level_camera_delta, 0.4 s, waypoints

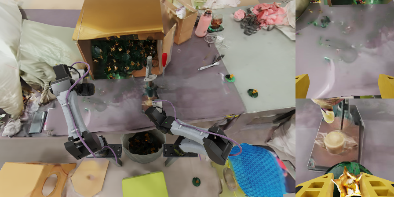R 59 899 421, -10 64 76, 99 0 12, 25. L -336 717 458, -1 85 52, 100 0 2, 75. Camera 1002, 1 87 49, 100 -1 0

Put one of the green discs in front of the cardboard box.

R440491495503506500475 L500500500500500500499
